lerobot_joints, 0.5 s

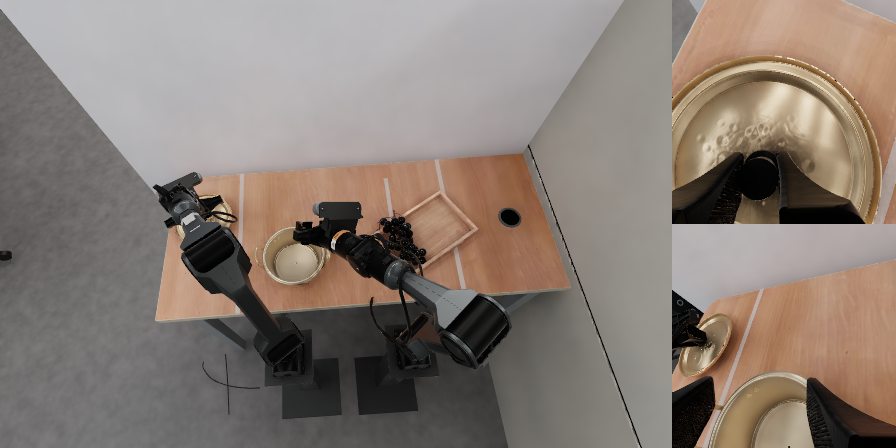R joints 40 72 -35 1 3 37, 266 79 166, 63 53 -57, 25 -83 -50, 59. L joints 34 112 -78 -9 40 15, 378 404 42, 34 12 -93, 44 -90 4, 22. Camera -161 18 995, 46 0 -89, -4 -100 -2
{"right_j1.pos": 39.6, "right_j2.pos": 71.5, "right_j3.pos": -34.8, "right_j4.pos": 0.8, "right_j5.pos": 3.0, "right_j6.pos": 37.3, "right_grip.pos": 59, "left_j1.pos": 34.4, "left_j2.pos": 112.3, "left_j3.pos": -78.3, "left_j4.pos": -8.9, "left_j5.pos": 40.0, "left_j6.pos": 14.9, "left_grip.pos": 22}

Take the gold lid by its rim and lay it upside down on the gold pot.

{"right_j1.pos": 43.4, "right_j2.pos": 65.9, "right_j3.pos": -24.8, "right_j4.pos": -3.8, "right_j5.pos": -18.2, "right_j6.pos": 43.0, "right_grip.pos": 60, "left_j1.pos": 41.8, "left_j2.pos": 106.1, "left_j3.pos": -85.0, "left_j4.pos": -28.0, "left_j5.pos": 54.7, "left_j6.pos": 26.3, "left_grip.pos": 0}
